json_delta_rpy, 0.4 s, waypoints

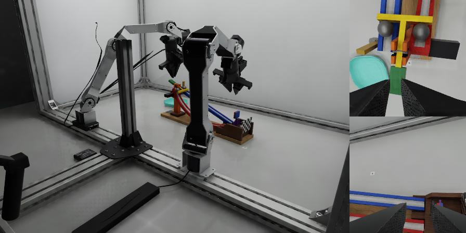R 376 -218 207, 60 15 -79, -2 -98 -21, 27. L 409 131 220, 28 13 -95, -96 7 -27, 15. Camera -594 -693 500, 72 59 -36, 63 -78 0

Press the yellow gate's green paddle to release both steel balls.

{"right": {"position": {"x": 0.0, "y": 0.0, "z": -0.1}, "rotation": {"roll": 0.0, "pitch": -0.1, "yaw": 0.0}}, "left": {"position": {"x": 4.8, "y": 11.9, "z": -3.0}, "rotation": {"roll": -0.8, "pitch": -0.4, "yaw": 1.8}, "grip": 0.00}}
